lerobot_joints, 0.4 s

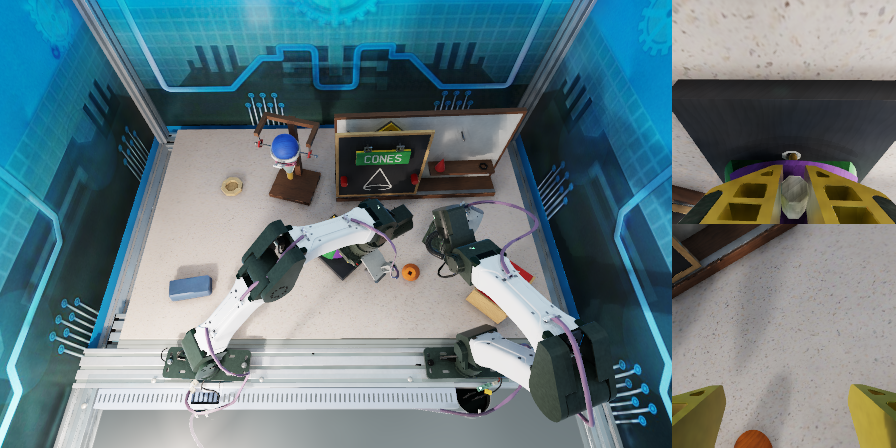R joints 17 62 36 -29 22 40, 277 -283 118, 61 -20 -77, -44 -89 -12, 68. L joints -55 136 115 -73 -19 77, 280 -39 47, 24 25 -94, -70 72 1, 12. Camera -158 -4 961, 50 0 -87, -1 -100 -1
{"right_j1.pos": 16.7, "right_j2.pos": 61.9, "right_j3.pos": 35.6, "right_j4.pos": -29.0, "right_j5.pos": 22.1, "right_j6.pos": 40.0, "right_grip.pos": 73, "left_j1.pos": -55.2, "left_j2.pos": 136.4, "left_j3.pos": 114.7, "left_j4.pos": -73.2, "left_j5.pos": -19.1, "left_j6.pos": 76.8, "left_grip.pos": 13}

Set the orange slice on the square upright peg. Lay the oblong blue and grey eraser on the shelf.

{"right_j1.pos": 16.7, "right_j2.pos": 61.9, "right_j3.pos": 35.6, "right_j4.pos": -29.0, "right_j5.pos": 22.1, "right_j6.pos": 40.0, "right_grip.pos": 72, "left_j1.pos": -55.4, "left_j2.pos": 138.2, "left_j3.pos": 115.0, "left_j4.pos": -73.2, "left_j5.pos": -19.2, "left_j6.pos": 77.1, "left_grip.pos": 0}
